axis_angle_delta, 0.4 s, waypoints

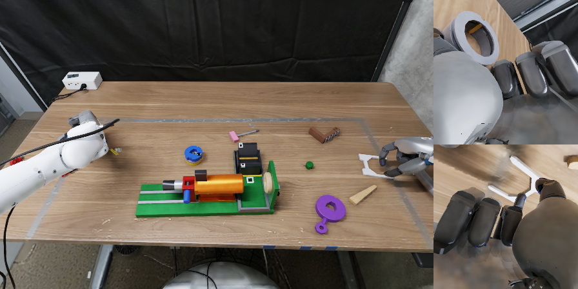R 509 -475 42, 2 14 -99, -99 16 0, 23, tips -55 -149 226, -53 -180 226, -27 -140 130, -8 -146 122, 9 -152 116. L 623 523 36, -6 94 -34, 100 6 0, 90, tips -73 122 218, -77 229 216, -28 152 127, -8 158 118, 9 162 111. Camera 64 4 642, 67 3 -74, 2 -100 -2

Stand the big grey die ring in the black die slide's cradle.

right position: 0.0 0.0 0.0; gripper: 2.2; thumb: 0.0 0.0 0.0; index: 0.0 0.0 0.0
left position: -0.4 1.5 -0.5; rotation: 0.66 0.53 0.53 0.4; gripper: 8.9; index: 0.0 0.0 0.0; middle: 0.0 0.0 0.0; ring: 0.0 0.0 0.0
